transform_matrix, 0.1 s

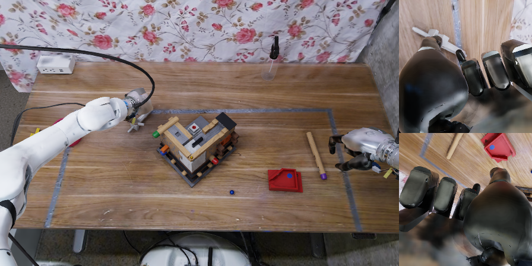R 468 -383 272, -3 26 -97, -99 -11 0, 30, tips 1 -151 239, 2 -190 240, 9 -150 145, 31 -152 139, 49 -153 126. L 717 244 86, 22 46 -86, 84 -54 -7, 32, tips -33 151 226, -33 194 224, -17 159 128, 3 163 122, 21 171 111. Camera 109 -12 1041, 49 1 -87, 2 -100 0
right matrix: 0.106 -0.994 -0.028 0.468 -0.961 -0.110 0.256 -0.383 -0.257 -0.001 -0.966 0.272; gripper: 0.030; thumb: 0.001 -0.151 0.239; index: 0.002 -0.190 0.240; middle: 0.009 -0.150 0.145; ring: 0.031 -0.152 0.139; little: 0.049 -0.153 0.126
left matrix: 0.495 0.840 0.220 0.717 0.708 -0.537 0.457 0.244 0.503 -0.071 -0.862 0.086; gripper: 0.032; thumb: -0.033 0.151 0.226; index: -0.033 0.194 0.224; middle: -0.017 0.159 0.128; ring: 0.003 0.163 0.122; little: 0.021 0.171 0.111

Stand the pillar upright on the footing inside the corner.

right matrix: 0.105 -0.994 -0.028 0.468 -0.961 -0.109 0.256 -0.383 -0.257 0.000 -0.966 0.271; gripper: 0.032
left matrix: 0.499 0.841 0.210 0.713 0.710 -0.535 0.457 0.245 0.497 -0.079 -0.864 0.079
